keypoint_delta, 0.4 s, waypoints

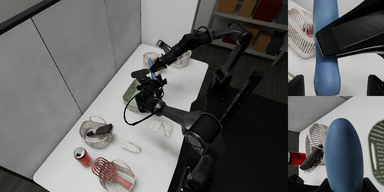R 48 597 632, -79 58 -21, 36 70 61, 22. L 51 610 588, 24 32 92, 90 -42 -9, 52. Camera 897, 0 79 61, 100 0 0

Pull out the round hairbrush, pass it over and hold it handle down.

R500502500508515516492484488 L503512523498498503490502500
